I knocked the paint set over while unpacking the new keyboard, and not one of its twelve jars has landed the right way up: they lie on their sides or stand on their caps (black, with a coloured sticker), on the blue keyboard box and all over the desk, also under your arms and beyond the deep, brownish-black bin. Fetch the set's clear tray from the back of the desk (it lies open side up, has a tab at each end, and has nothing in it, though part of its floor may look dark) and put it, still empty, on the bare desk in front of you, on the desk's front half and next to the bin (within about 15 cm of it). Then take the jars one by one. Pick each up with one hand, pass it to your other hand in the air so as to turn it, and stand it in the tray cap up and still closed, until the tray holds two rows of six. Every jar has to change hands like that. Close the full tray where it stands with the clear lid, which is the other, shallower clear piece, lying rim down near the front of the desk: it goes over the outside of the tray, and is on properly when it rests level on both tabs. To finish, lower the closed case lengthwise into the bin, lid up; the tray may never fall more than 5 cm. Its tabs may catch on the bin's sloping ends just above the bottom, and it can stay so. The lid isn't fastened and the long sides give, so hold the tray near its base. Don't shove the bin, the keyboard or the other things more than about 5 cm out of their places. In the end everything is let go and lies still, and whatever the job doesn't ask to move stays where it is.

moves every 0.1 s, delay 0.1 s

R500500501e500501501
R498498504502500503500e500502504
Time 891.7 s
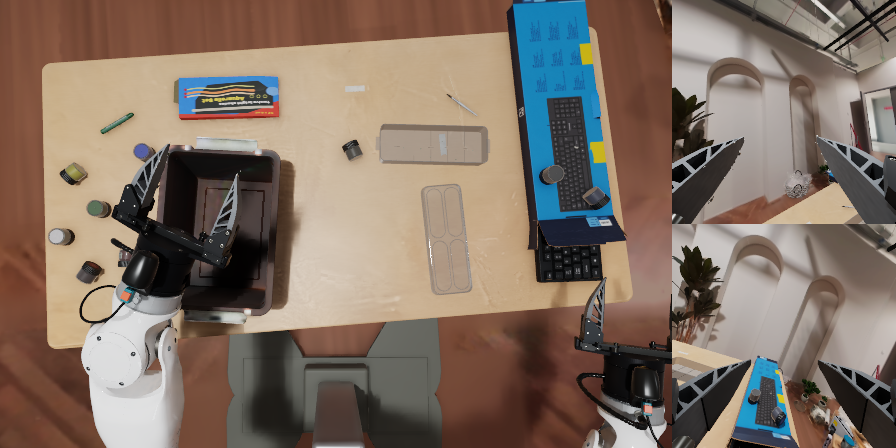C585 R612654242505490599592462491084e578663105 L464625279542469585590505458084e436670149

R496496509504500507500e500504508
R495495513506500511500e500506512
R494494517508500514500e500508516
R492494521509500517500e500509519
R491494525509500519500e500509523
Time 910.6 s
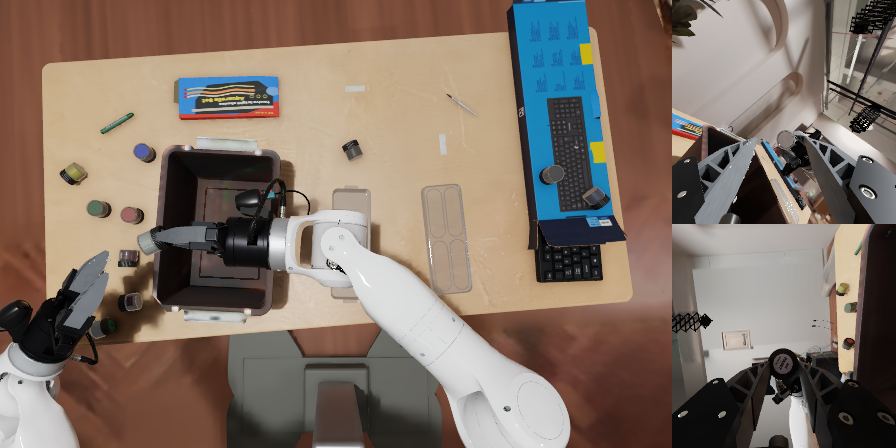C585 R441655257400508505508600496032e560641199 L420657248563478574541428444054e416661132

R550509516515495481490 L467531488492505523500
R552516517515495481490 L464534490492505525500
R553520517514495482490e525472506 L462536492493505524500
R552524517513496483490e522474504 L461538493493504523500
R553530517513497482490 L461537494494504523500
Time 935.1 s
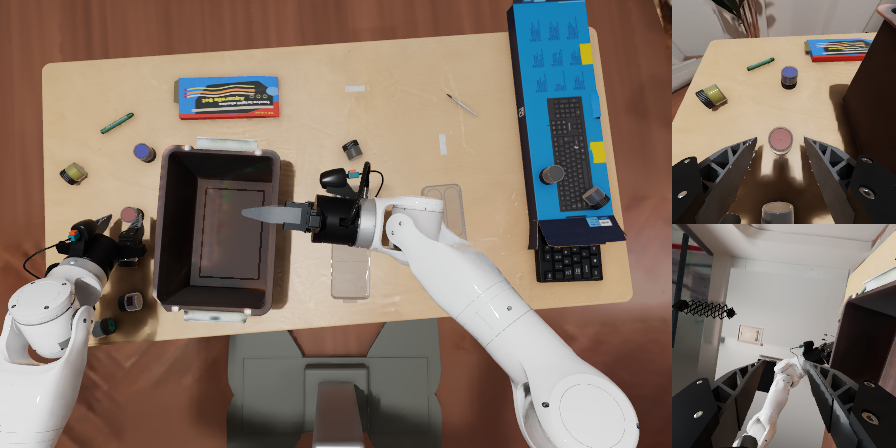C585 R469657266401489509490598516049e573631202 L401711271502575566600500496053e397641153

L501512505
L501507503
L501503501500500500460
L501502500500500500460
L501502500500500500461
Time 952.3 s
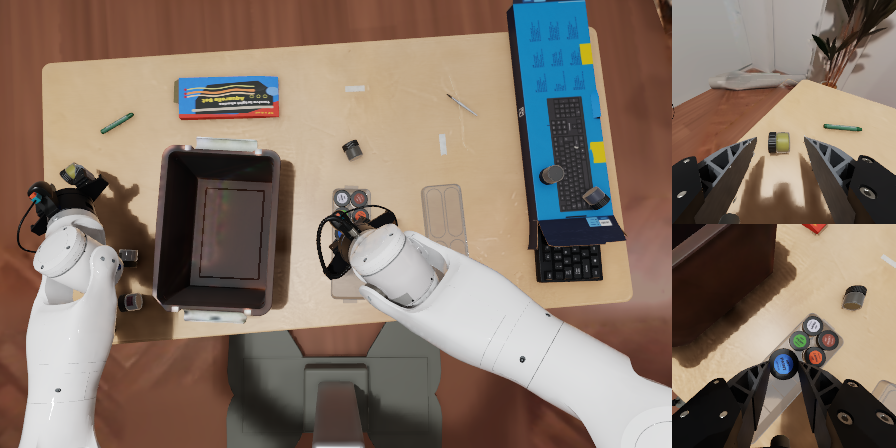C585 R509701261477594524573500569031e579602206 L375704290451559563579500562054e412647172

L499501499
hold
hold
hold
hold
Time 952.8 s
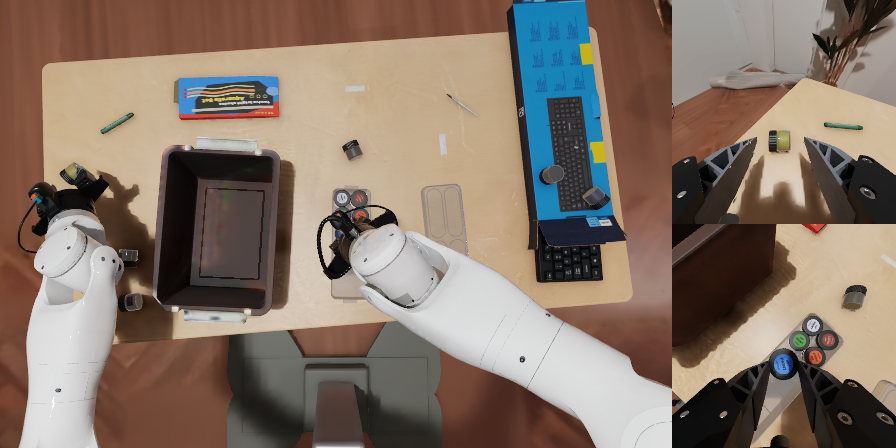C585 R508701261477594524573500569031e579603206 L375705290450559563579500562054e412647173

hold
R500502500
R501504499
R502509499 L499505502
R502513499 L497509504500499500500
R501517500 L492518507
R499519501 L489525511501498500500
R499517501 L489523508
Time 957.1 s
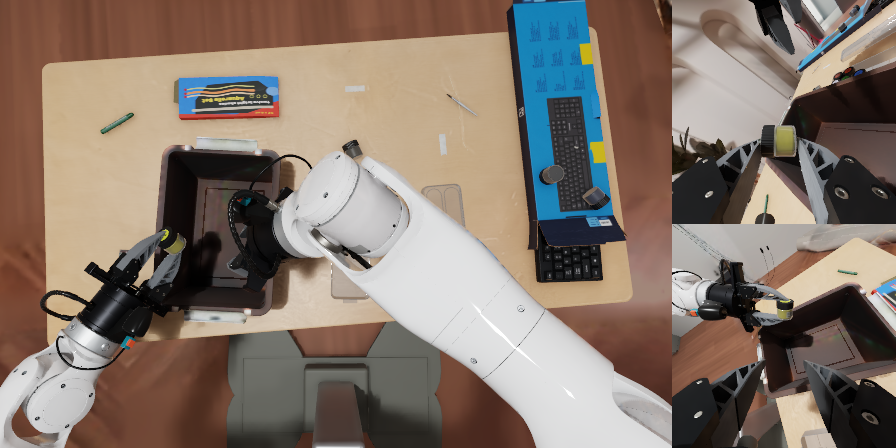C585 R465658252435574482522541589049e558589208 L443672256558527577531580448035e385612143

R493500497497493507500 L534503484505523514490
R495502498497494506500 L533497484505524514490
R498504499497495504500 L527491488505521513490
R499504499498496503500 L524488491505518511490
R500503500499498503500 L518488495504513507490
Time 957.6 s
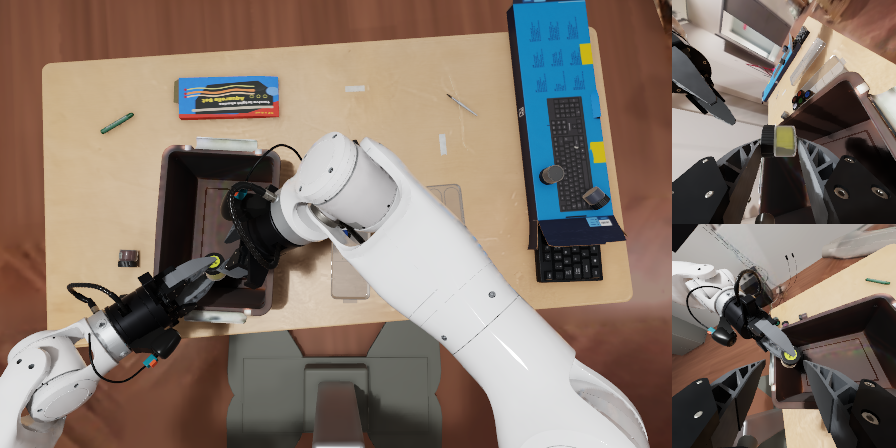C585 R463659250431566471508547588049e553594209 L457673248575539553491586450035e386615144

R500503499499498502500 L511491498503507503490
L505495499502503501490
L503498499
L502499500
L502499500
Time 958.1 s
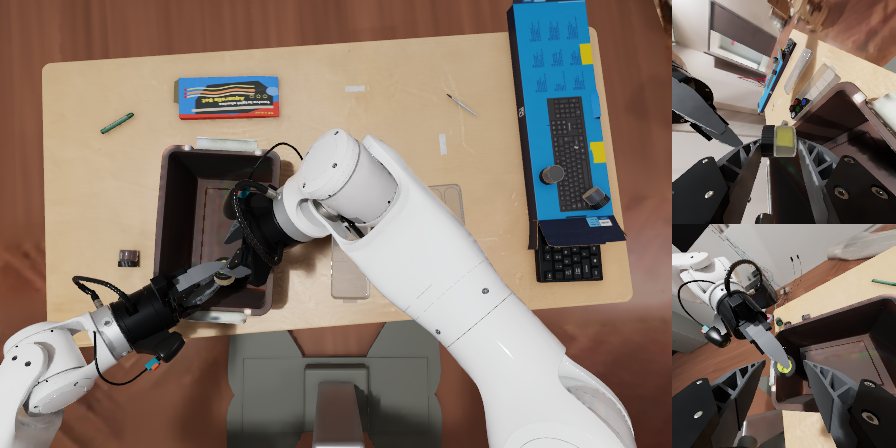C585 R463659250430564469505548588049e552596209 L461671247578541547482587454035e386616145

L502499500
L502499500
L502499500
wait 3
R499506497
R498512494
R497517490
R496519489
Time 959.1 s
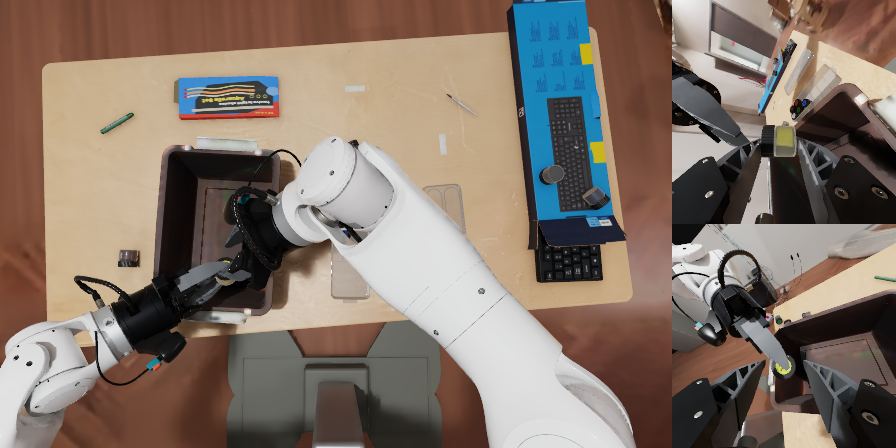C585 R462664248430565469505547588049e552597210 L461671247578540547483587454035e386617145

R497513491
R499507495
R500501500500501500460
R500500500500501500460
R500498500500500500465
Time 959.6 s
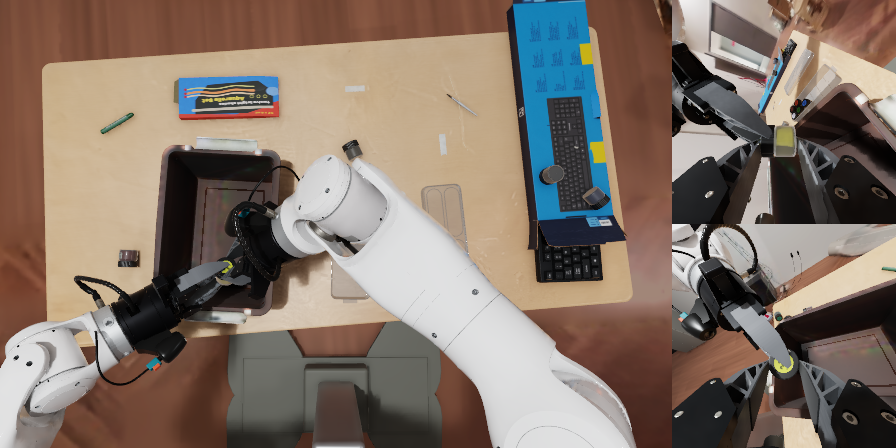C585 R461669245430565469506547588033e553599210 L461671247578540547482587454035e386617145

R499498500500500500468
R499498500500500500468
R499498500500500500468
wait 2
L499500500499500500514
L499500500499500500512
L499500500500500500510
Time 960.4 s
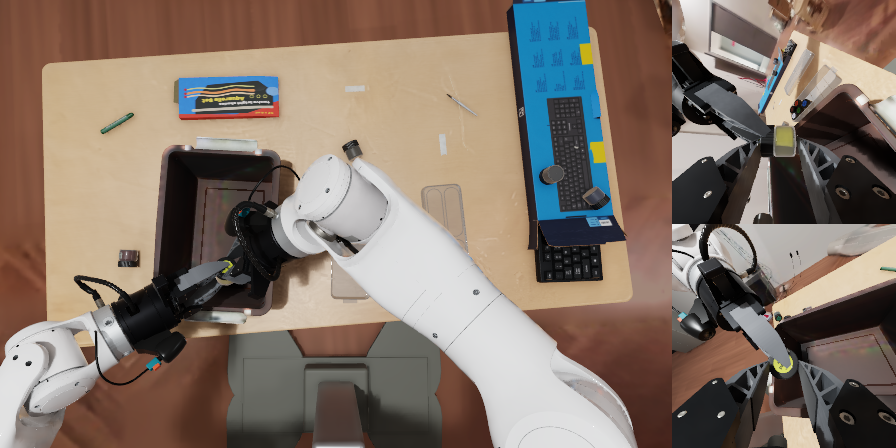C585 R461668245430565469506548588033e553598210 L461670247578541547483587454040e386617145

hold
hold
hold
L495498496
L489495493
L476489489495497502509
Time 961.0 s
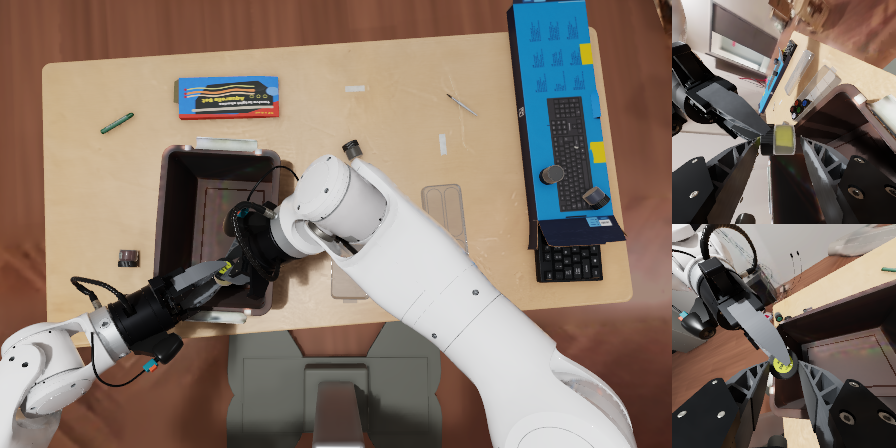C585 R461668245430565469505548588032e553598210 L459669245579540547483587454045e386611144

L466486486491495502509
R504496504 L455491484486492504505
R508491508 L449498483481489505500
R522499513504507497490 L444509483481490505500
R533509515507512494490 L441519483483490505500
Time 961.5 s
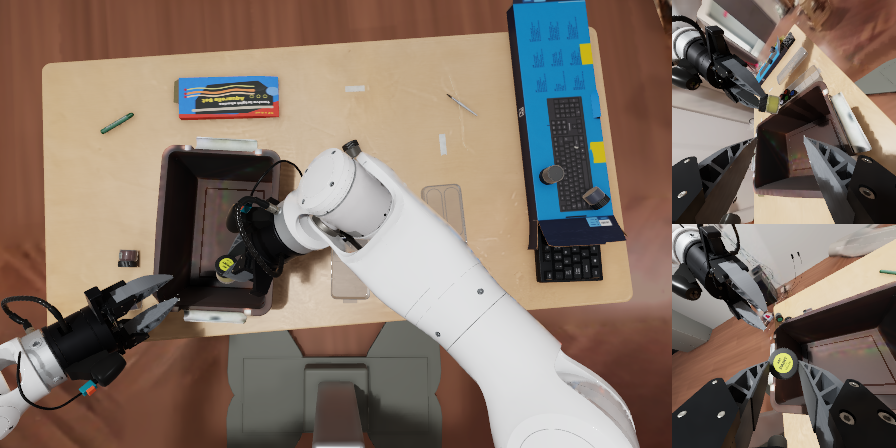C585 R464666248430566471507546588032e556597209 L439665239570555546487573432053e385593140

R545518511507513494490 L443531485483489505500
R550526511508514493490 L447538486483490504500
R556533510507514493490 L453544488484490503500
R554534508506513494490 L457548490484489503500
R555537509506513493490 L466548491483489503500
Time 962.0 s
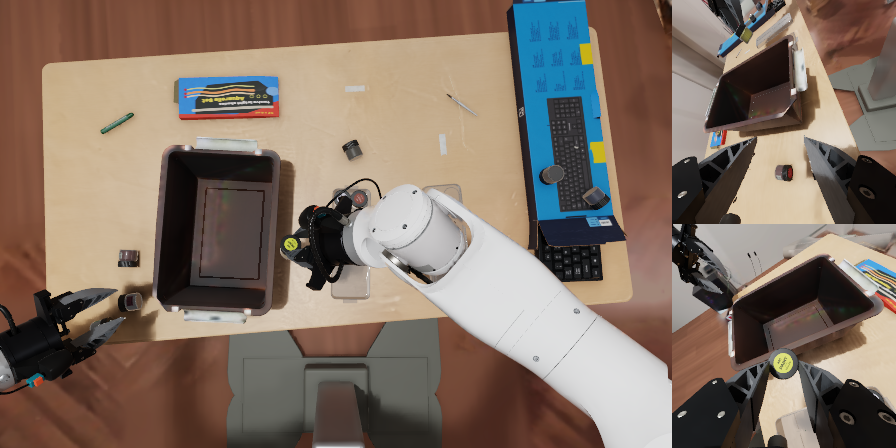C585 R488679255435576500535530589032e578593205 L411684231557573537496547412053e385594141

R554539508507513493490 L472547494482488503500
R549540506508515492490 L484535498483489502500
R545539504508517492490 L493523502485489501500
R527529500508516493490 L498510505490493501500
R515521498507515493490 L501503505495496501500
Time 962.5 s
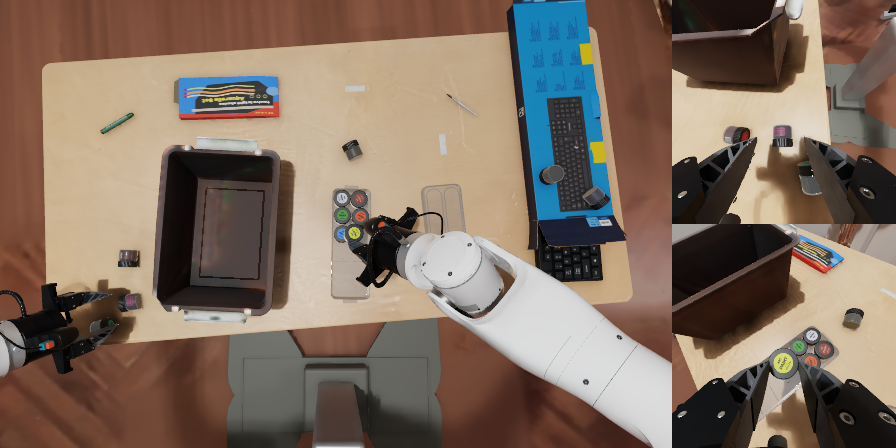C585 R514697261451582530563509578032e592597199 L400703227546586521513517402053e385613144

R503511496504509496490 L501499504498498500500
R500507496502505497490
R499503499501503498490
R497501497
hold
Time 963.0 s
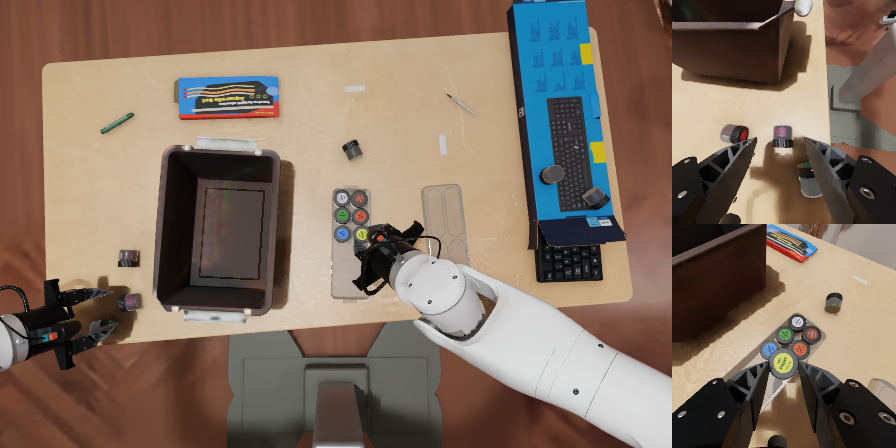C585 R517702261461583541573500569032e593600199 L401704228546587519515513402053e386616145

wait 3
R500503499
R500504500
R501509500 L501505500
R501512500 L502510501
R501517500 L506521502501501501500
R500518502 L509529503
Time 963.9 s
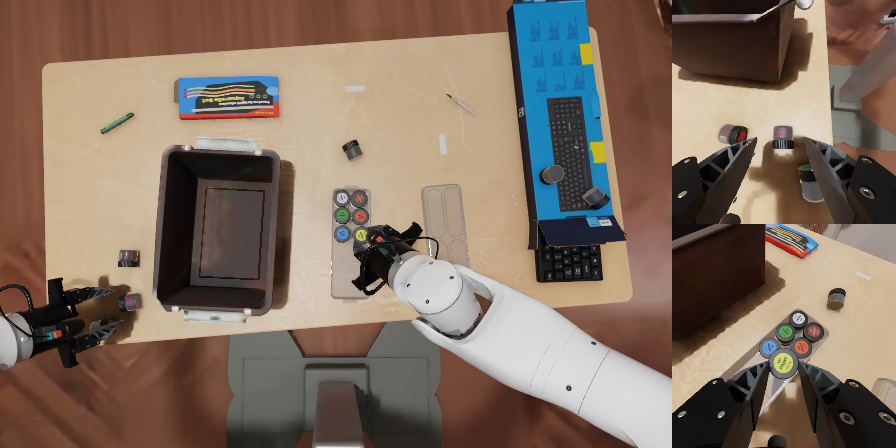C585 R516705261461583541573500569032e592602200 L401707229545587519515514402053e386619145

R501516502 L510526502
R501512502 L507519502
R501508502 L503511502
R500506500 L502507500
R500503500 L501503501500501500460
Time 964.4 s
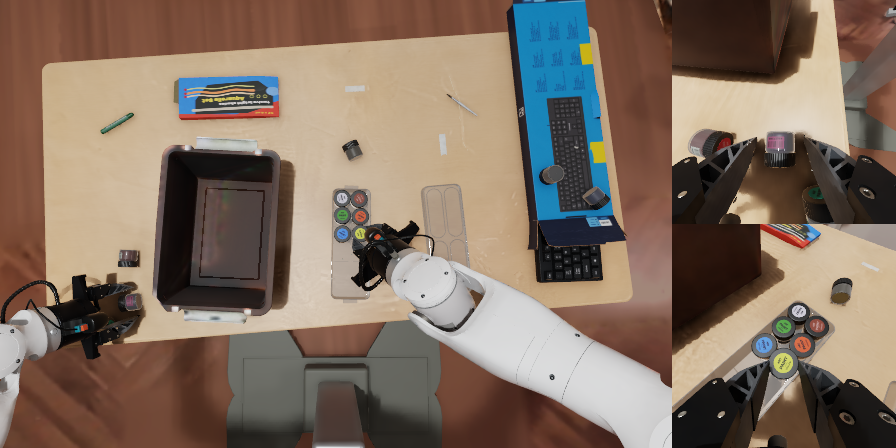C585 R516711262461583541573500569032e589605201 L404717230545587519514514402053e389626147

L501501500500501500460
L501500500501501500461
L500500499500500500469
L499500499500500500469
L499500499500500500469
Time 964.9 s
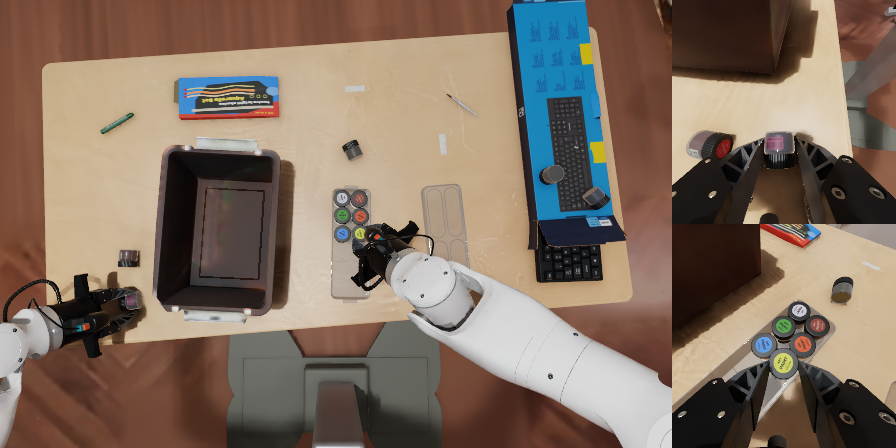C585 R516712262462583541573500569032e589605201 L404717230545587519513515402032e389626148

R500499500500500500514 L499499499
R500497500500500500506 L500498499
R500495500 L501493500
R501494500 L501489501
R501490500 L503478502505497495490
R500487501 L506469503509495491490
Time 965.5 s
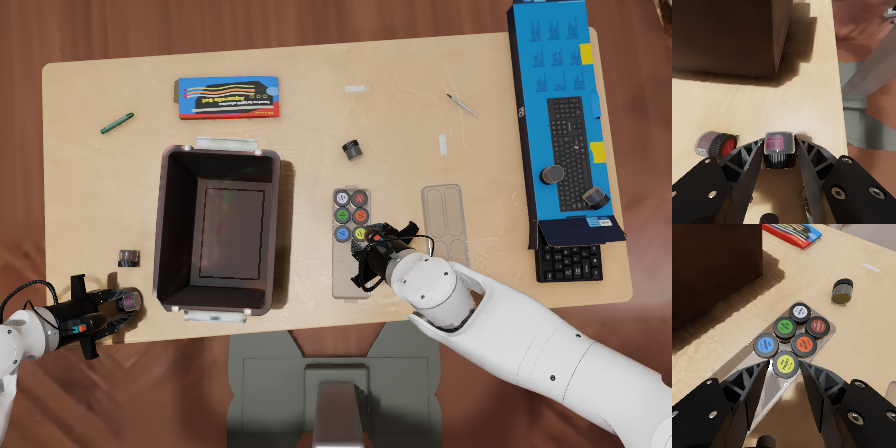C585 R516710261462583540572500569038e590604201 L406711231548584523516517403032e387621146

R498483501502500501511 L505470500512491488490
R497480498504499501511 L508472501515488484490
R495480496508498501507 L508476496513487483490
R493480496510498502500 L511476497512487482490
R492481492511497502500 L514475498510486481490
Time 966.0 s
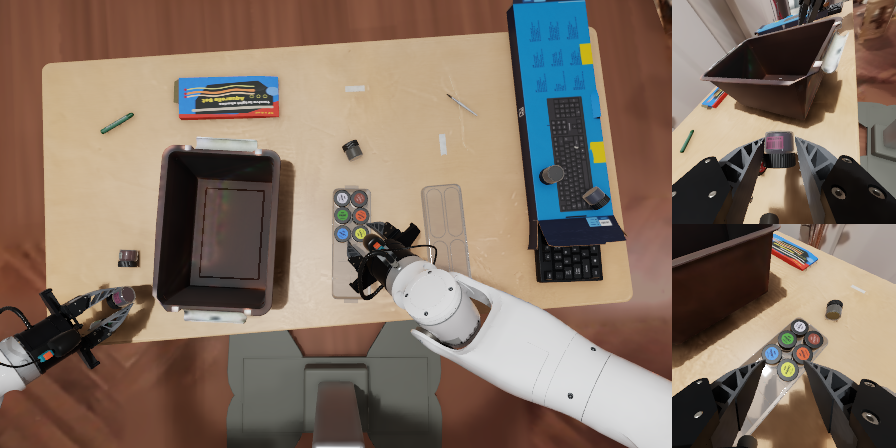C585 R514701261460578547571495570049e593601199 L410695234561559553542533416032e384605142

R491479492512497501500 L517472500509485480490
R489480489512497501500 L520471502508484479490
R487479488512497502500 L523471504507483478490
R486480487511497502500 L526473506505483478490
R486480488511497502500 L528473507504484478490
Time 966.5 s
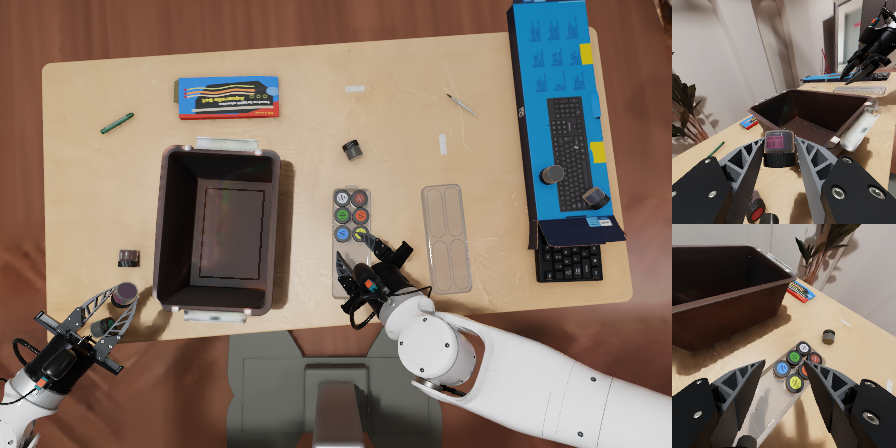C585 R508690256454563562567479571049e596599197 L420677238553521582580519443032e384597142

R486480487511497502500 L531475508502484477490
R485481486511497501500 L533477510500483476490
R484481487511497501500 L535482511498484476490
R483482486510497502500 L536485511496485476490
R484484486510497502500 L537489513493486476490
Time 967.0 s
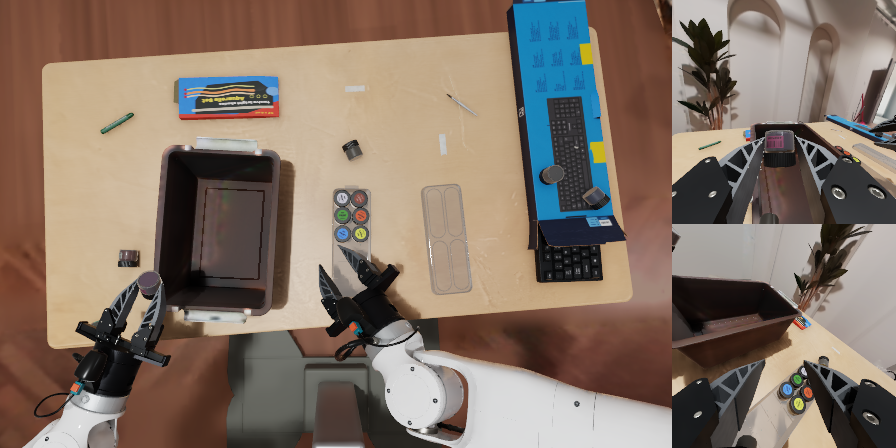C585 R500679250449548572565466568049e594599198 L435668243529506595594481473032e385604141

R484484487511496501500 L539493513491487476490
R484486488512496501500 L538496514489488477490
R485486489512497502500 L539500514488489477490
R486489490511497502500 L538502514486491478490
R487490492512496502500 L538505514483494478490
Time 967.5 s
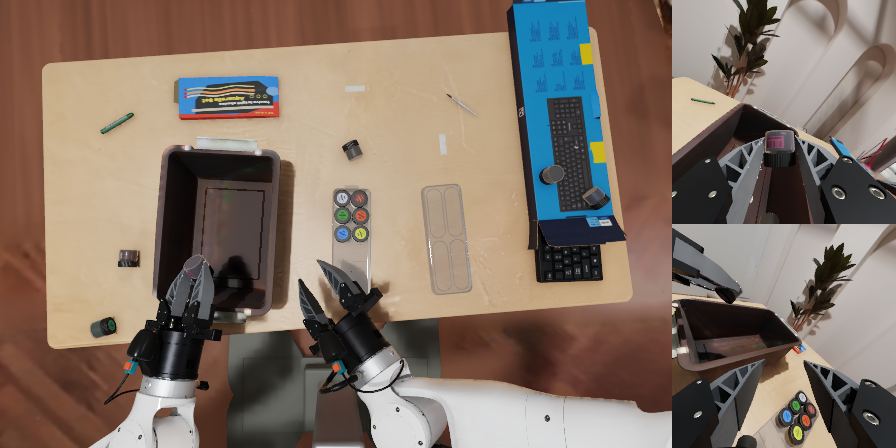C585 R492671245444531577562453563049e590602201 L451670249513521597584445501032e387622141

R490493496513496501500 L535503515482496481490
R492496499512497501500 L534503514481498482490
R494498501512497502500 L532499514481501483490
R495499502511497501500 L528498514480503486490
R498502503509498500500 L524493514480506489490
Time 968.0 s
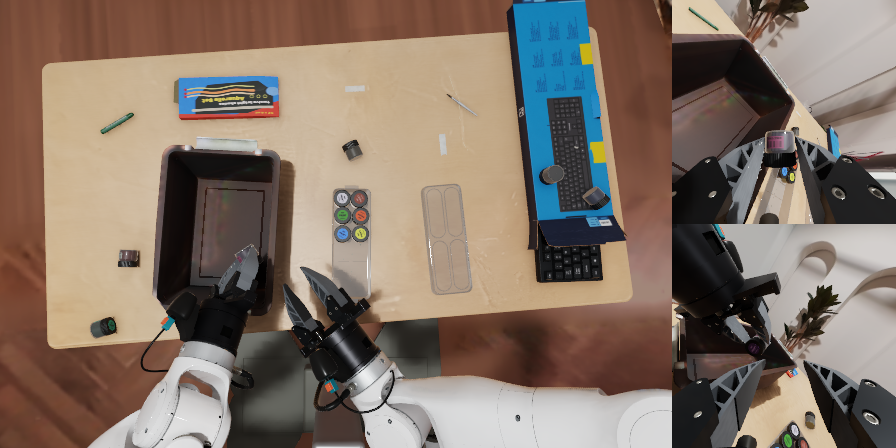C585 R487667244438509578559440554049e584607203 L470676253523557579561428534032e396640150

R498501503509499501500 L523489514480508489490
R499502503507499501500 L518485514483508492490
R499502503505499501500 L516484513486508494490
R501501503503500500500e505510497 L511487510491506496490
R500501501502500500500e507509496 L506490508495504498490
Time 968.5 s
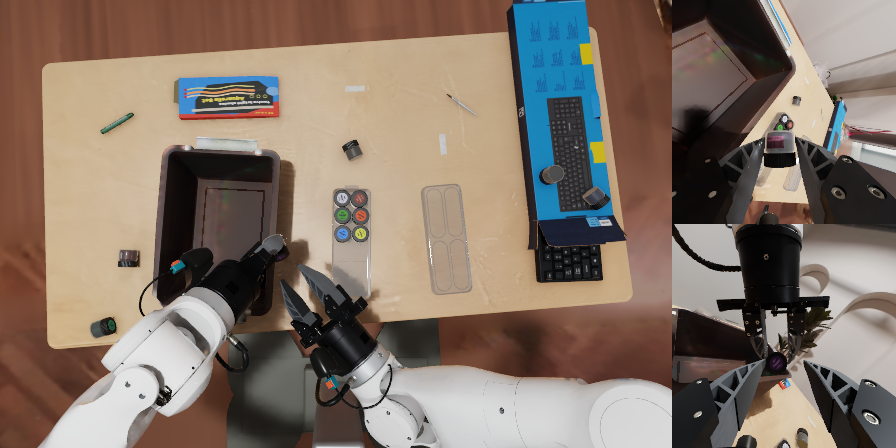C585 R486667245435499576558435548049e582611204 L480672257541574553558434547032e403643164

R502499502 L503495504497502499490
R501499502 L502498503
R501499502
hold
hold
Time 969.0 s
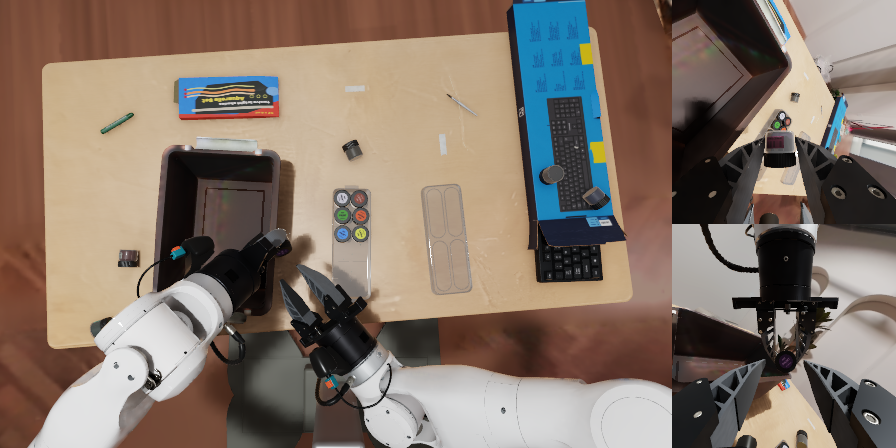C585 R486667246436498577559434547049e583613204 L481671258543575550559435548032e405643167

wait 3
R497502507
R494505513
R489506518
R487507522
R491504516
R495502508
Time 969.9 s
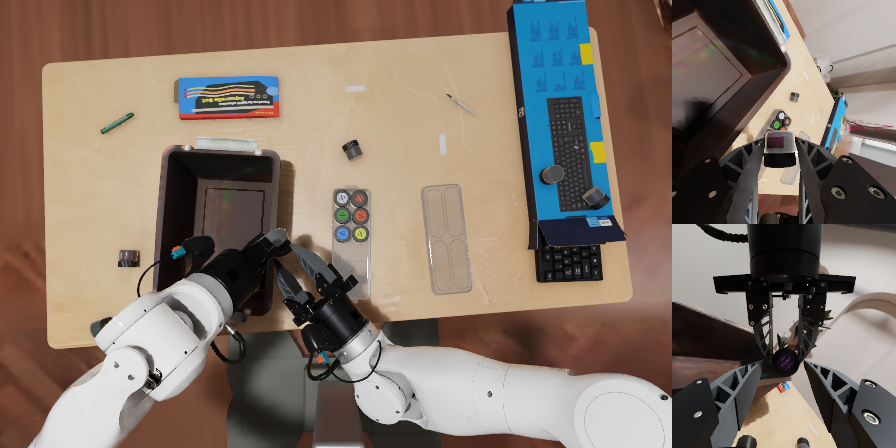C585 R482670255436498577559434547049e580614205 L481671258543575550559435548032e405643167

R497502502499499500460
R498500500499499500460
R498499499500499500465
R498500499500499500469
R498500499500499500469
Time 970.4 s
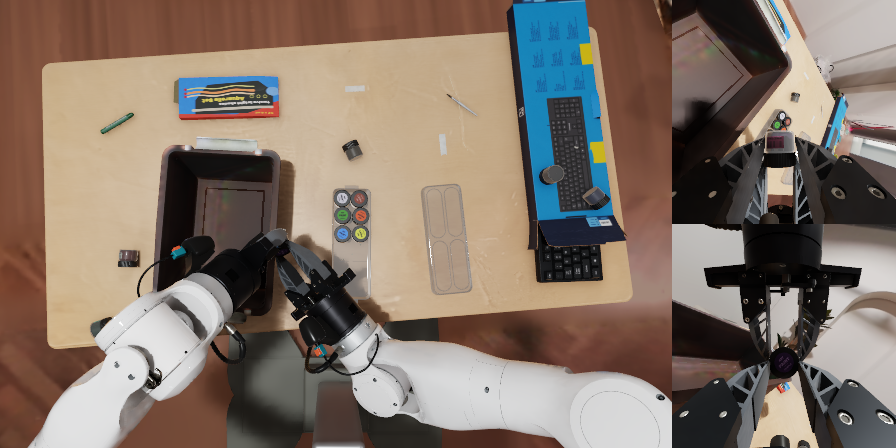C585 R482670256436498577559435548031e579614205 L481672258542576550559435548032e405643167

R498500499500499500469
R498500499
R498500499
R502499493 L500499500501500500523
R505498488 L500499500501500500523
R511504487492502498490 L494495496500500500518
R518508493485505496490 L489492492
R520512496480507496490 L477490486501505504500
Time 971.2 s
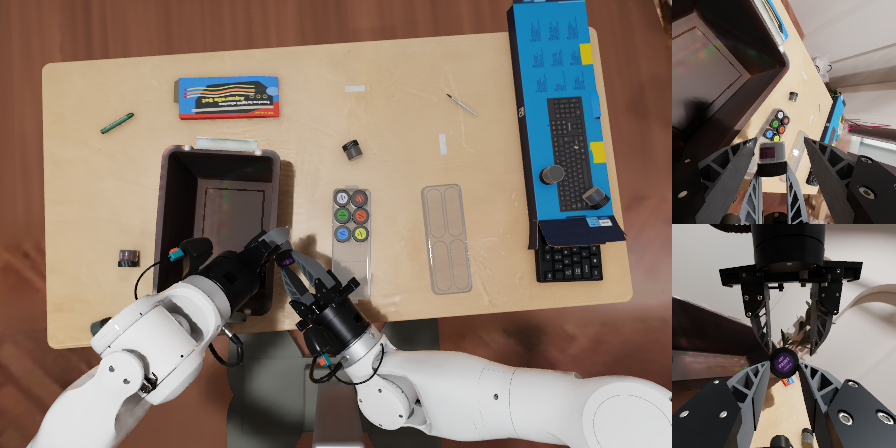C585 R485672252437507577558437553031e582612204 L480670257544575550558434547053e403642166

R522516498477508495490 L468490480503511507500
R524520501476508495490 L459494480505516511500
R525522504477508495490 L456499479505521513500
R526524506477508495490 L451504478505521513500
R525525507477508495490 L447507478504519512500
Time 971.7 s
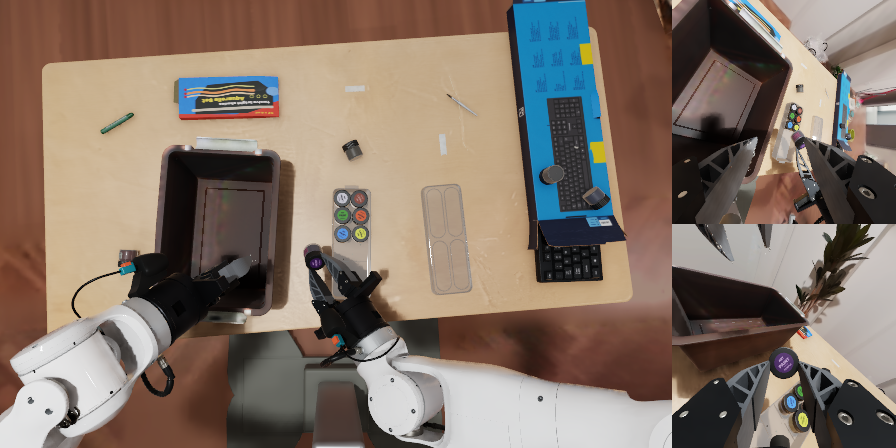C585 R497685250450547572560459569031e590605201 L464665247546577543578441521053e392628155

R523523509477508494490 L448512477503516512500
R521522508477508494490 L451513479503514511500
R516517508477509495490 L454516478502514510500
R511515506476508494490 L454517479502514510500
R505509506480507495490 L452520478501514511500
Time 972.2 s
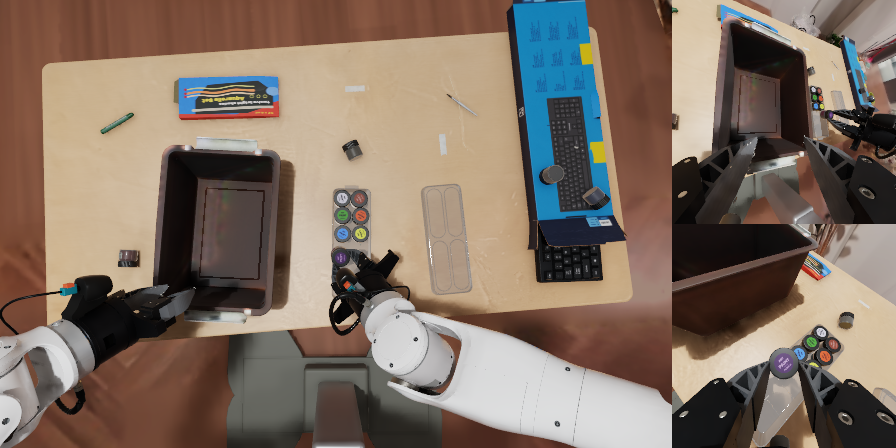C585 R507700250467584543568490573031e590601201 L439670237545582536589457486053e385599142

R503505506484507496490 L451521477501513511500
R501503504489504497490 L450522478503514510500e507467498
R500501504493503498490 L448523477504516511500e506475500
R501500502497502499490 L447528475502517512500
R500499502 L448529476503518511500
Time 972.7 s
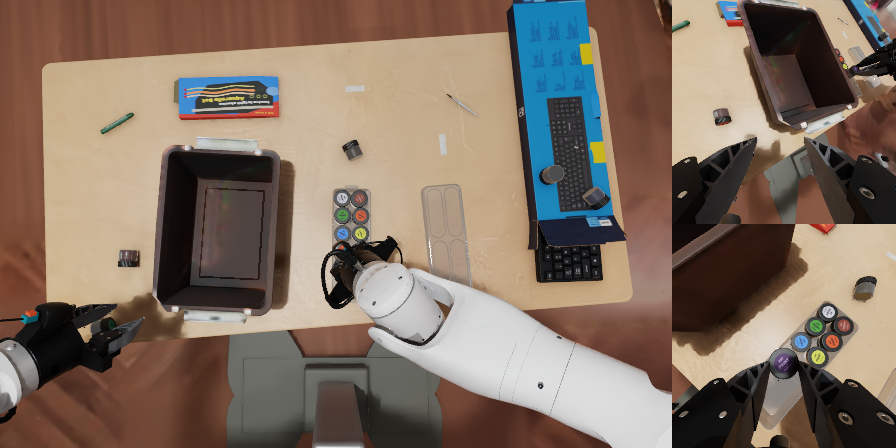C585 R508702251473592528572500569031e584600203 L414681226539587529586476455053e387582141

L451530477504519512500
L452531477503520513500
L459530481504522513500
L465530483505523513500
L475526486505523513500
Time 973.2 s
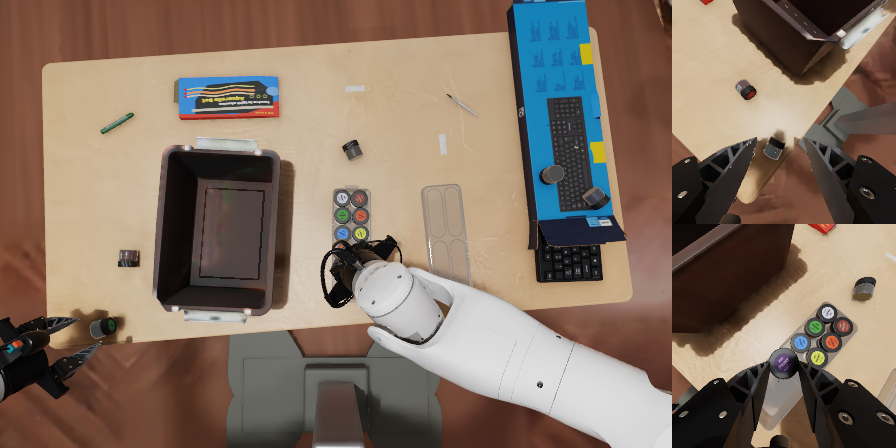C585 R508702252473592529573500569031e584600204 L392696217529592524563501422053e387583143

L481522490505523513500
L490516494504522512500
L495511497504519511500
L500506499503513507500
L501503498501508504500
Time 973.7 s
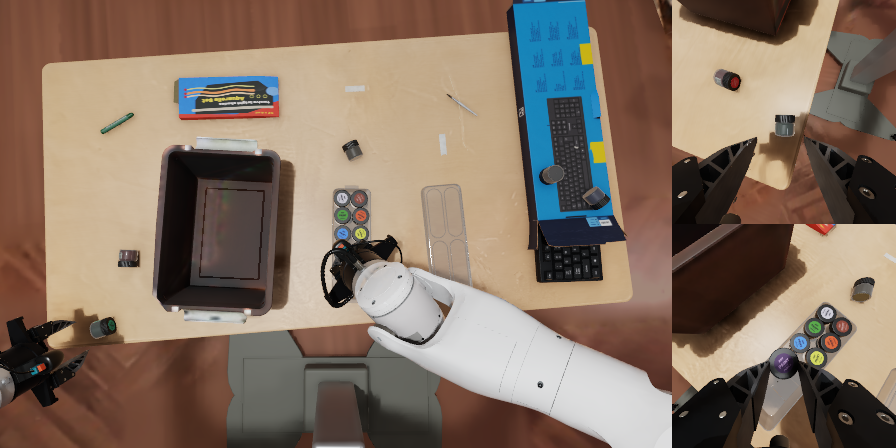C585 R508701252473592529573499569031e584600203 L386703215519595524530517406053e386585144

L500501500501504502500
hold
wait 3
R501502500
R502504500
R502509500 L501505500
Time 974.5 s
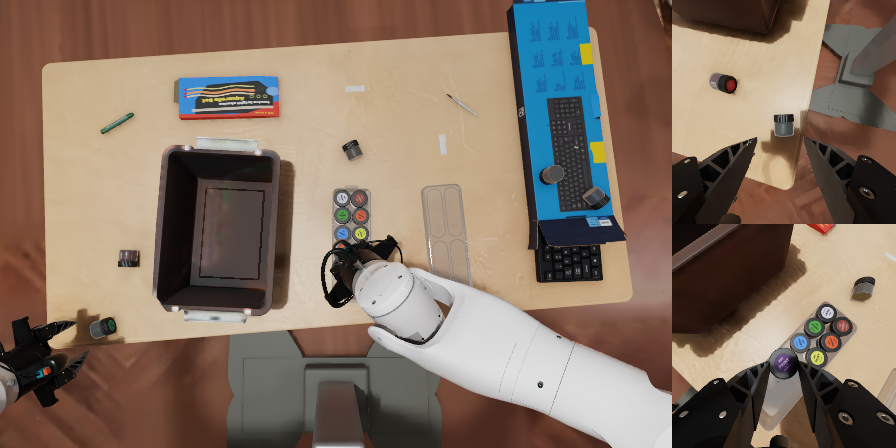C585 R508702252473592529573500569031e584600204 L386703215518595524526519405053e386586144

R503513500 L501510501
R501516500 L503521504500498499500
R499518502 L504529506499497499500
R498516503 L505527505
R499512503 L504520506
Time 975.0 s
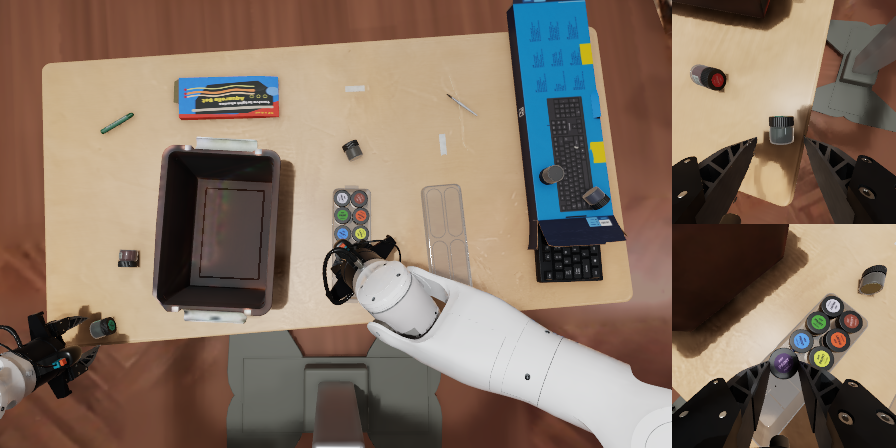C585 R508709252473592529573500568031e583604204 L387712216517596523527518405053e385596143

R499507503 L502512504
R499505501 L501507502
R499503500 L499502502501500499460
L500500502501500499460
L500500501500499500461
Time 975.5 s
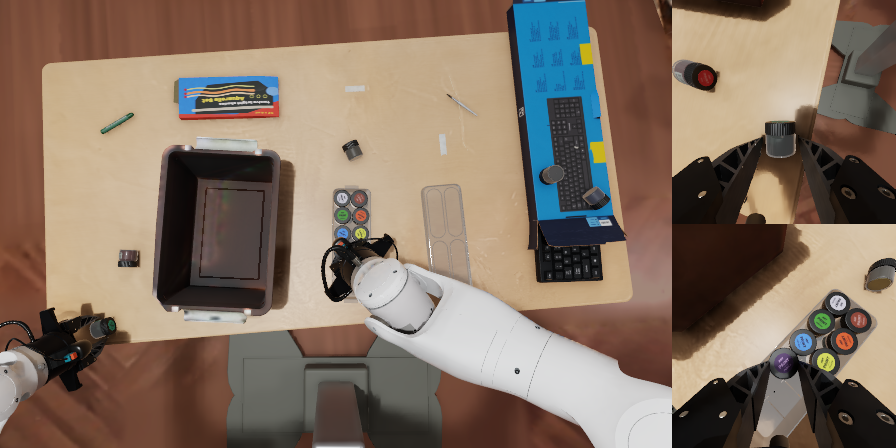C585 R508712253473592529573500568031e581606205 L388717217518595524527518405036e384604142

L500500501500499500469
L500500501500500500469
L501500501500500500469
R500498500500500500514 L500499501
R500496500500500500506 L500498500
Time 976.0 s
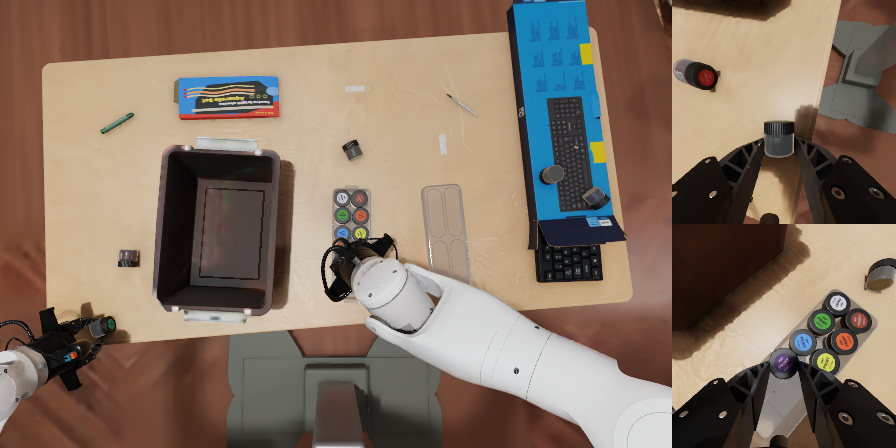C585 R508712253473592529573500569033e582605205 L388717217518595524528518406032e384602142

R500491500 L500492500
R501487501 L500488500
R495476501499500503500 L503472501501499498490
R489467500497499505500 L508459502503498496490
R477459499495499510513 L510446504505498495490
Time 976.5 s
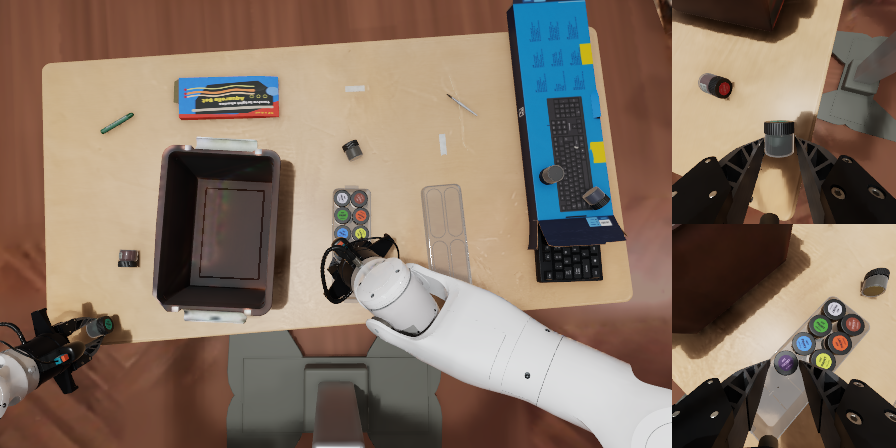C585 R506705252471592527572503569037e583603204 L390708218521594526531519407032e385594143

R468457497494499513513 L518439505506496491490
R463457497494499513507 L523437510507495491490
R460458497494499513500 L529440513507496491490
R457459496494499512500 L540448516508495489490
R456461495494499511500 L548456519509495488490
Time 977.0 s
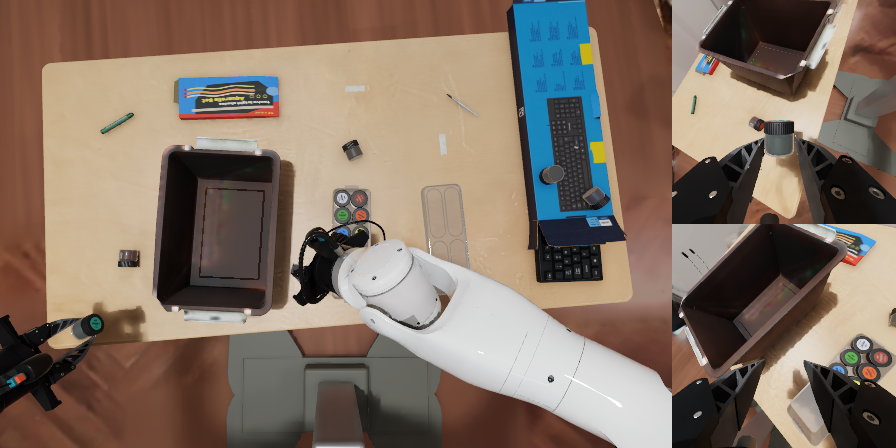C585 R488684250451586515568527569049e582598204 L403678223535585539543523413032e391571141

R454462495494499512500 L556480521510495487490
R453464494494499513500 L559498524510494486490
R455470493493498515500 L563516521509494484490
R457475491491498517500 L560524522510494484490
R471488494491499516500 L555518517509494484490
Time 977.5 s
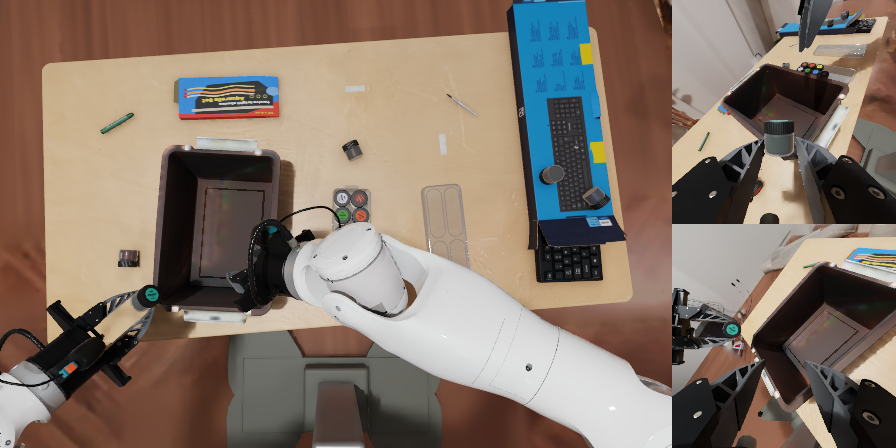C585 R462665246428569502554554565049e575600207 L434675237549563561561526425032e388580139

R482497495492499514500 L548506515509494484490
R493503498495500509500 L532497510507496489490
R497502499497500505500 L520494504504498493490
L509496502502499497490
L504499500
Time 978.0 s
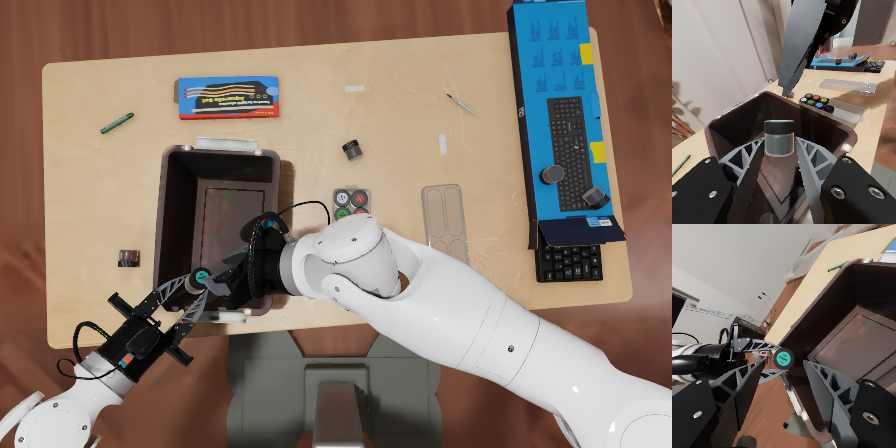C585 R457665244418557496544567560049e574606207 L448675241554547570570522432032e385595141

hold
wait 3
R495505498
R491510496
R486515492
R485518491501500500500
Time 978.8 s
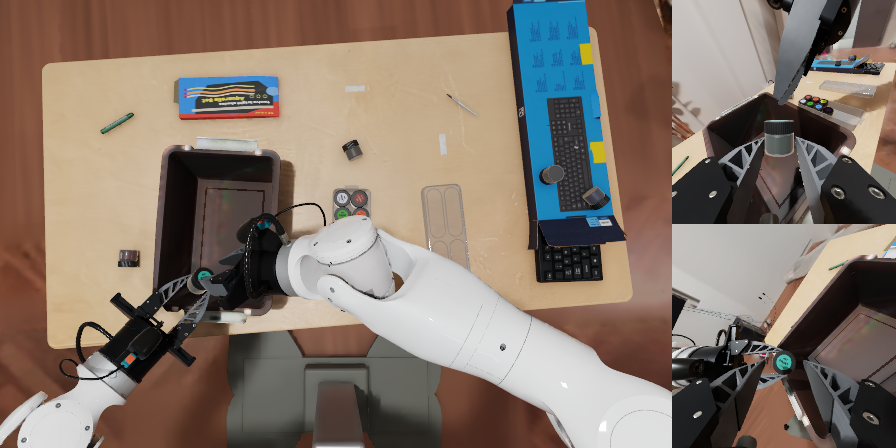C585 R455667244418557496544567560049e572607208 L449675241554547570570522432032e384595141

R489514492
R494508494
R497503498500500500460
R499502499500500499460
R499501499500500499465
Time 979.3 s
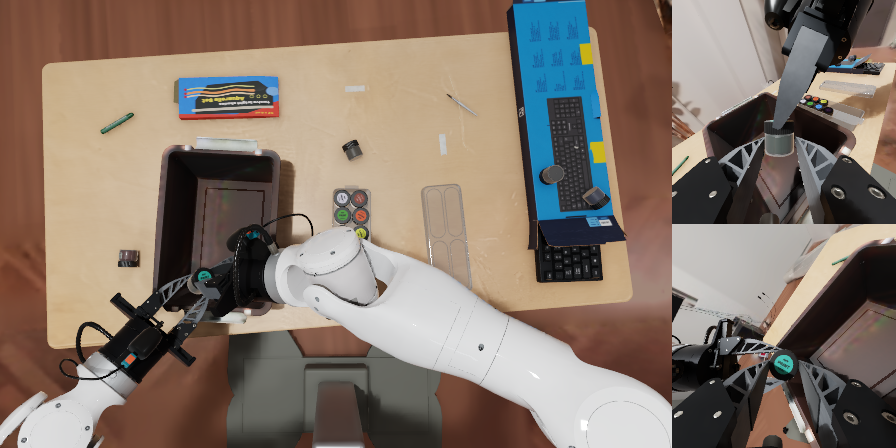C585 R451672241418557497544566561034e570610208 L449675241554547570570521432032e384595141

R499500499500500500467
R499500499500500500467
R499500499500500500467
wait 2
R504496502 L500500500500500500523
R510491504 L500500500500500500523
R528489509503501495490 L496498496500500500519
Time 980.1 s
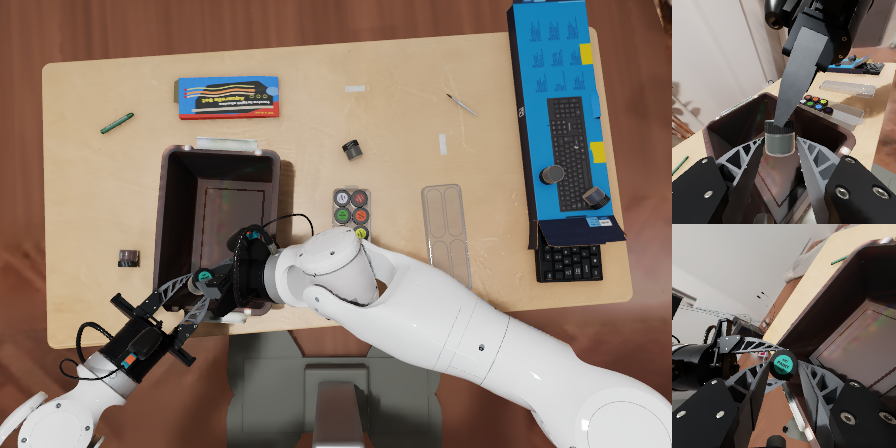C585 R453671242418558496544566561033e572608207 L449675241554547570570521432051e385593141

R542488513506502490490 L493495493
R556497514508502488490 L482493491495497500500
R563508512509501487490 L472491490491493499500
R566520511508502486490 L461495498487489500500
R563524510508502488490 L455503504483486499500
